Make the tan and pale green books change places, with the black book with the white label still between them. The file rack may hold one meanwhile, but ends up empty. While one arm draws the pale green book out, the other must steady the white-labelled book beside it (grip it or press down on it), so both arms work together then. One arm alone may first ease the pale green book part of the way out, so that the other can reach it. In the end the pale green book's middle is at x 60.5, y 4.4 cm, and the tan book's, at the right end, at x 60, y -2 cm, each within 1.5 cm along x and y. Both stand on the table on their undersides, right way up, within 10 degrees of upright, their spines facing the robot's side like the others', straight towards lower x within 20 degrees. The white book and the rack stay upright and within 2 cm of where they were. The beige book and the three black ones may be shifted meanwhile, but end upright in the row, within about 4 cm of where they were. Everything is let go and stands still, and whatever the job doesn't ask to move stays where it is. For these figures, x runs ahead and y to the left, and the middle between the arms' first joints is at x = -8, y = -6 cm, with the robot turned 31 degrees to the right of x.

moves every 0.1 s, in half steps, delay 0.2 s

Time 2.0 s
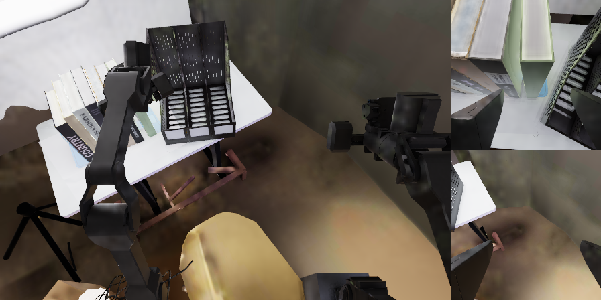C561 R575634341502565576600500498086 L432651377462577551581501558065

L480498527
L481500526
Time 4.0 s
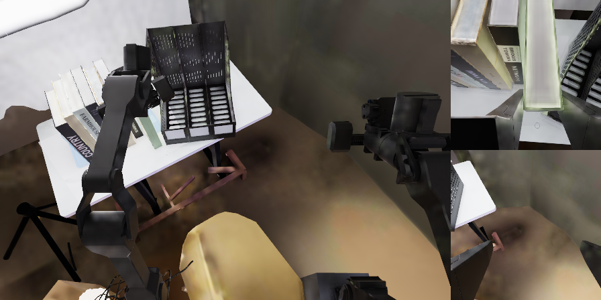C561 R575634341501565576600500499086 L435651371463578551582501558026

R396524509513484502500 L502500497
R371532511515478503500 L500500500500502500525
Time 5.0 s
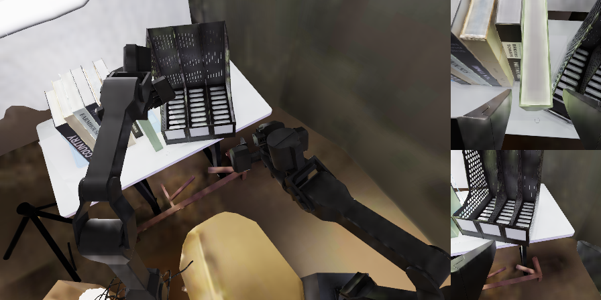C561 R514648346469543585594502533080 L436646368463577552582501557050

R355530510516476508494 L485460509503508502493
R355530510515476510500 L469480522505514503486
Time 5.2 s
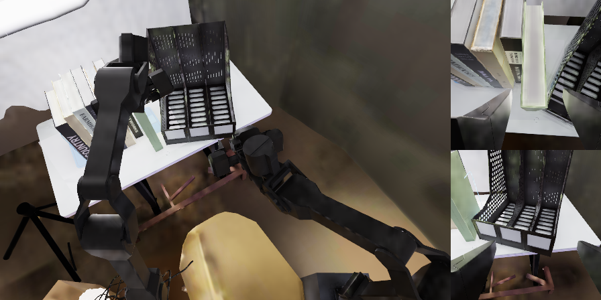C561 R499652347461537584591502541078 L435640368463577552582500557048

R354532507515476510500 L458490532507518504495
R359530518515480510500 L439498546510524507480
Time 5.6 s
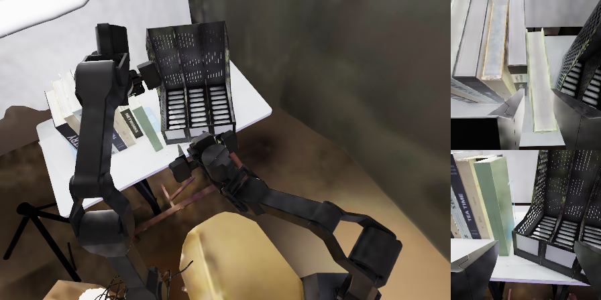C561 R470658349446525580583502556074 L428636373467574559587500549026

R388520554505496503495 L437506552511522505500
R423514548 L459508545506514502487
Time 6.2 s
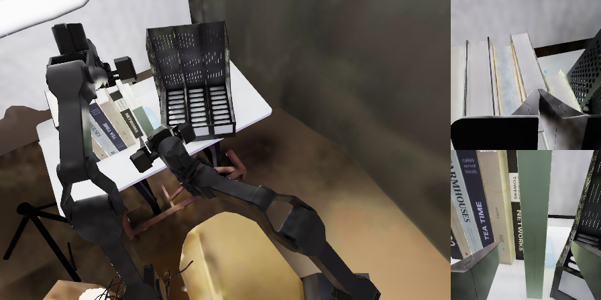C561 R442664361440519578579502561069 L413638387476568569595500532000

hold
hold
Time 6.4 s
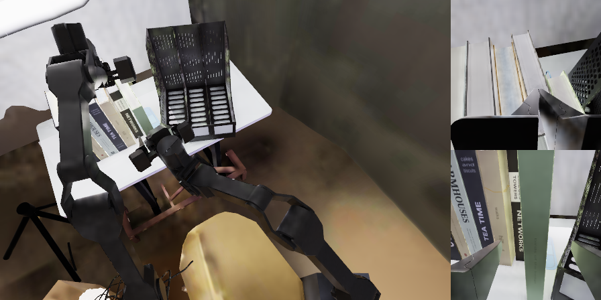C561 R442665361440519578579502561069 L413638387476568569595500532000

hold
hold
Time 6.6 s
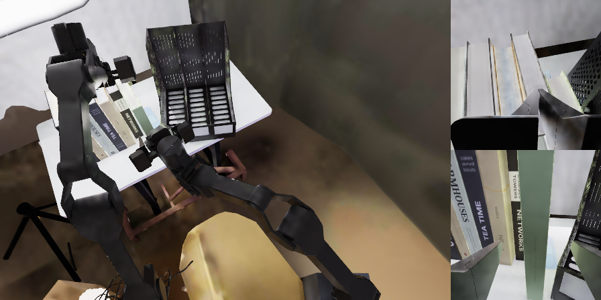C561 R442665361440519578579502561069 L413638387476568569595500532000

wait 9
R490504512502504501500
R479508525
R471506536500504500500
R468502541
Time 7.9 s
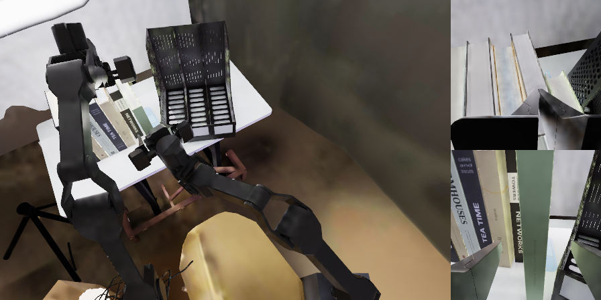C561 R440665363442518579581502559069 L413638387476568569595500532000

R474500540
R478498533
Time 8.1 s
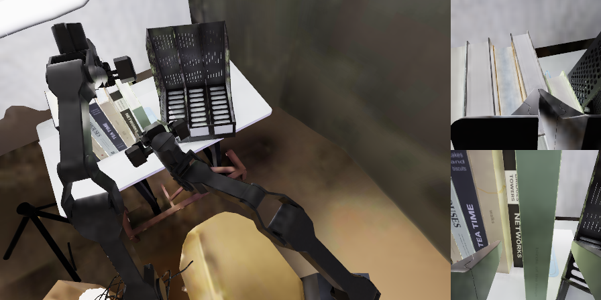C561 R437666368442518580581501558069 L413638387476568569595500532000

R486500517501500498460
R494500506501500498460
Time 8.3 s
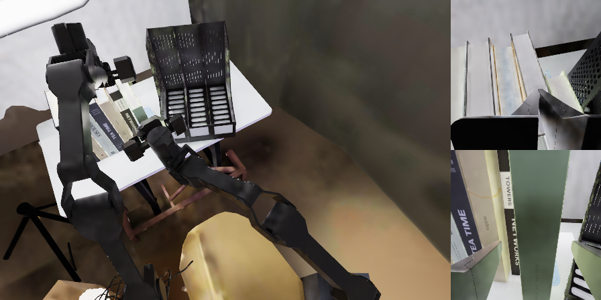C561 R436666370443518580581502558069 L413638387476568569595500532000

R499500502500500500460 L507516507502502501500
R502502501500500500467 L512530510
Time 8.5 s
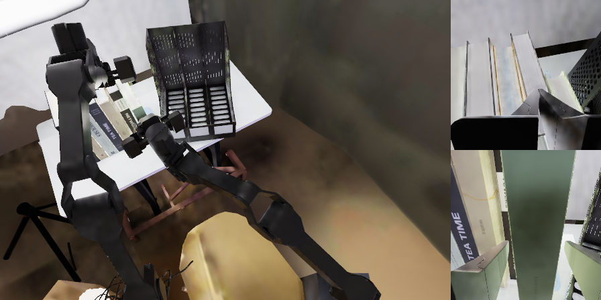C561 R435666372443518580581501558044 L413638387476568569595500532000

R500500500500500500474 L511526509
R500502500500500500474 L505508503
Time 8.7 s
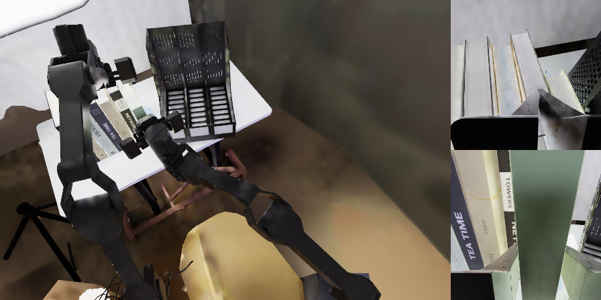C561 R434666372442518580581501558027 L413640388477568570595500532000

R498500499500500500474
hold
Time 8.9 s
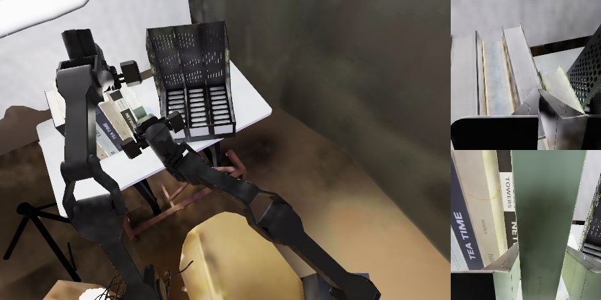C561 R434666372442518580581501558027 L415643389477568570595500531000

hold
hold
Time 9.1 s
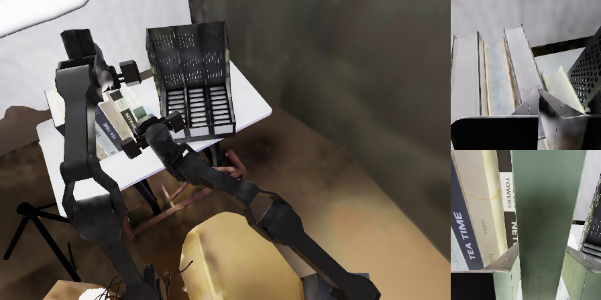C561 R434666372442518580581501558027 L414642389477567570595500531000

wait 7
L500510500
L498522499
R500498500 L499520502
R500494500 L502512501
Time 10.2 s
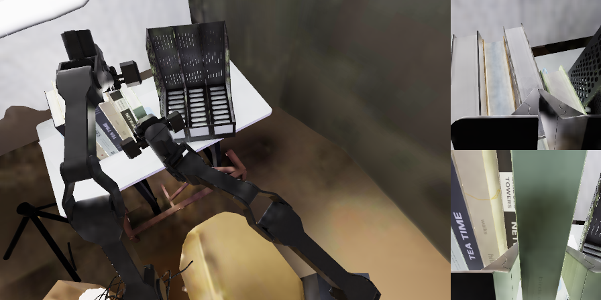C561 R434666372442518580581501558027 L414643389477567570595500531000

R509486487 L500510500
R519482472 L500510500
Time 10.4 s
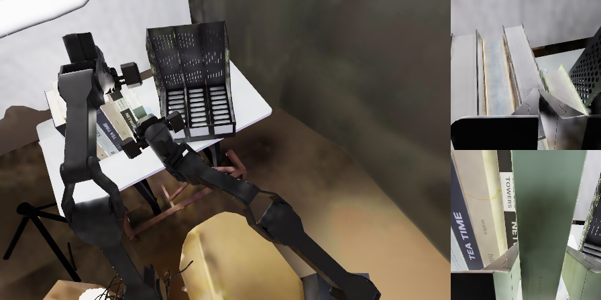C561 R434666372443518580581501558027 L414644389476566571595500531000

R535486446 L500510500
R544488429 L500510500
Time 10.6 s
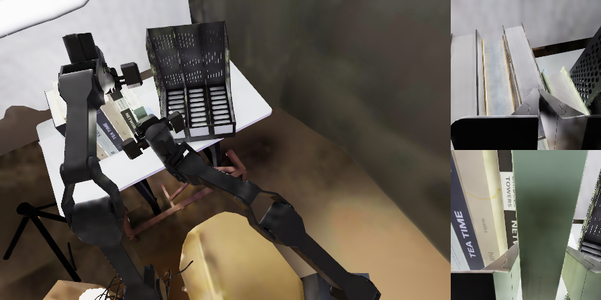C561 R436665370443519580581500558027 L414644389476566571595500531000

R549498418 L500510500
R550498416 L500510500
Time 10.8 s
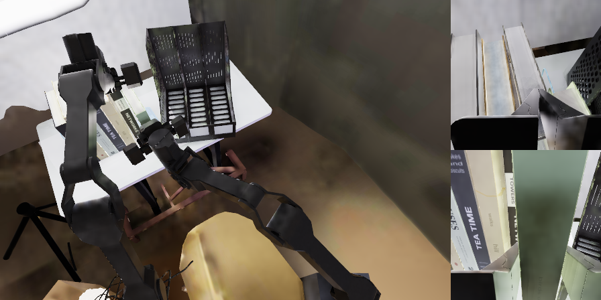C561 R440664362443519580581500558027 L414644389476566571595500531000

R531496432 L500510500
R510494449499498502490 L500510500
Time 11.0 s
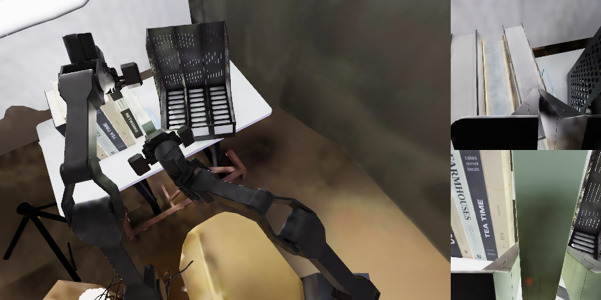C561 R444664356443519580581500559027 L414644389476566571595500531000

R477492459499494502490 L500510500
R456492462501492503490 L500510500
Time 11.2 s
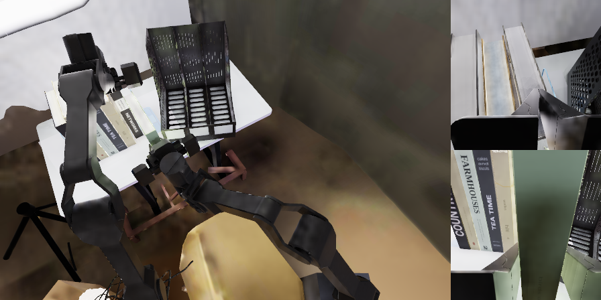C561 R446664349442519580581500559027 L414644389476566571595500531000

R420492455501488503490 L500510500
R398494448502486501490 L500510500
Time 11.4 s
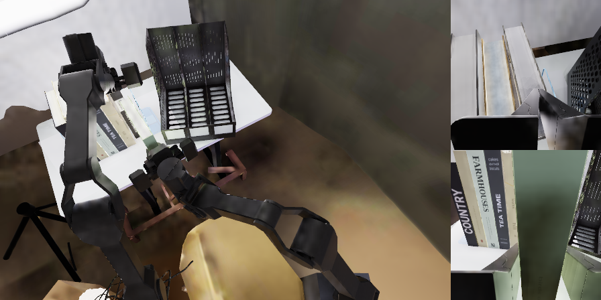C561 R442664344440519578579500561027 L414644389476566571595500531000

R389492444502484501490 L500508500
R391492443502484501490 L500508500
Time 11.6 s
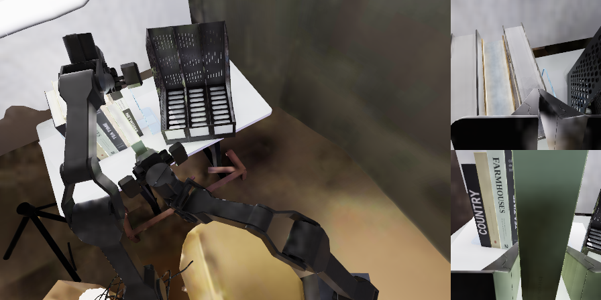C561 R432664339436519575576501565027 L414644389476566571595500531000

R413494457501488503490 L500506500
R435502467499490502490 L500510500
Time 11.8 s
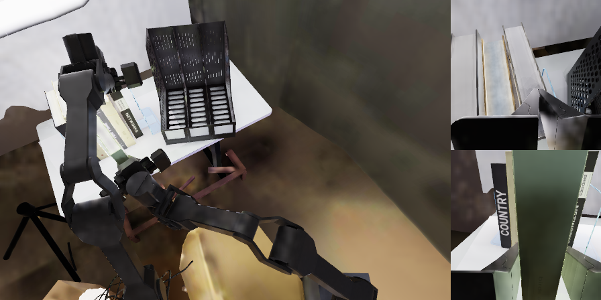C561 R424664335433519572573501568027 L414644389476566571595500531000

R464510486 L500508500
R482514495 L500508500
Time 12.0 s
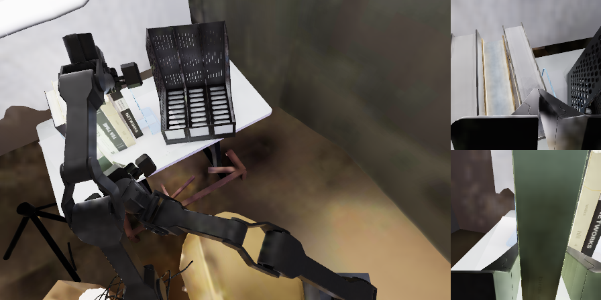C561 R416664331430518569570501571027 L414644389476566571595500531000

R493510500 L501488496
L502470494
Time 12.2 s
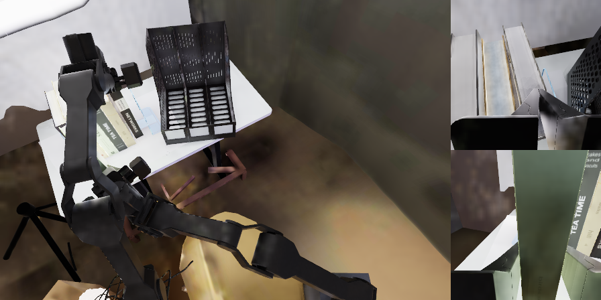C561 R413666330429519568570501572027 L414644389476566571595500531000

R500498500500500500531 L503458492
R500496500500498500531 L501448491
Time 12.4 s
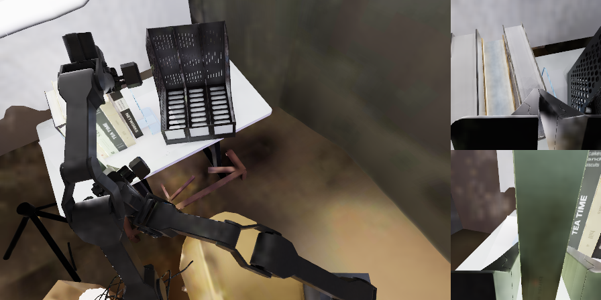C561 R412666330429518568570501572027 L415643389477567570595500531000

R500498500500498500529 L502466494
R500498500500500500508 L501486498
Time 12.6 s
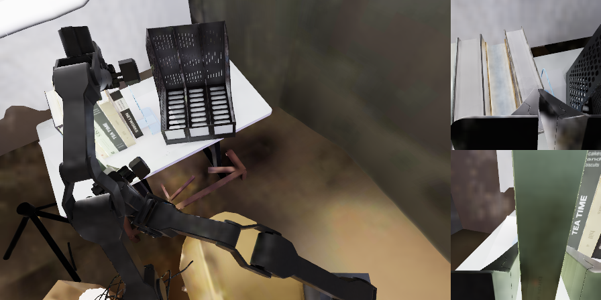C561 R412666330429518568570501572048 L415638388477568570595500531000

R498496499
hold
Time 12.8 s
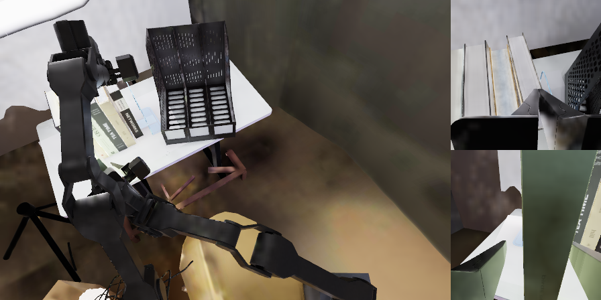C561 R412667330429519568569501572058 L415636387477568570595500531000

hold
hold
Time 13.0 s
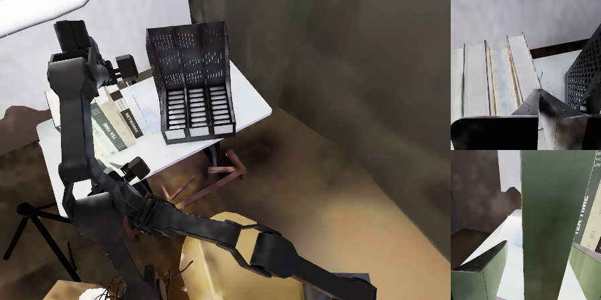C561 R412666330429518568569501572057 L415637387477568570595500531000

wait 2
R512502489500498500500 L501498484497498501514
R524502478500494500500 L504500469496498499510
R544502462500490500500 L509504439491498496530
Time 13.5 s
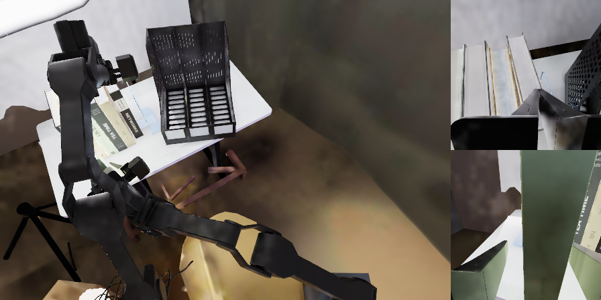C561 R413666330429519568569501572057 L415636387477568570595500532001

R557504449501488498500 L513506418484498495516
R567502456501490498500 L513508418484496495529
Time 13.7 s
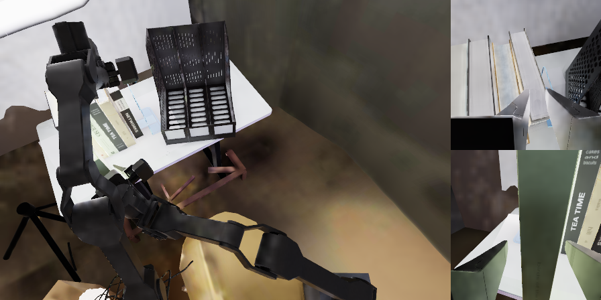C561 R416667327428519566568501573057 L415636383476569568595501532018

R571502468500492500500 L511508428486496496515
R581498489500498500500 L507524449491498496516
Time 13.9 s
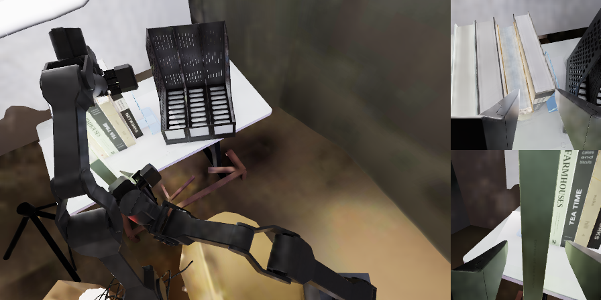C561 R422667322425519563565501576057 L416636374477573564594501533037

R587498502 L503532466494498498500
R610496515498506496500 L500548486
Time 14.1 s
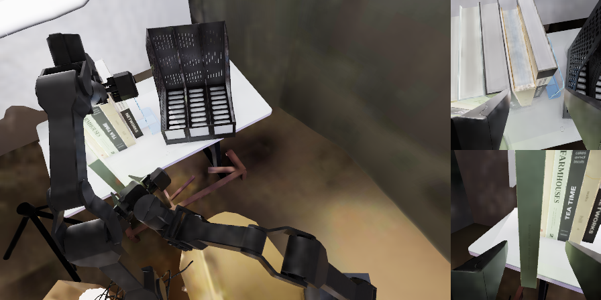C561 R429667319424519562563501578057 L417637368477576561594501534052

R627494521498508496500 L498558496
R641494526498510496500 L499556502
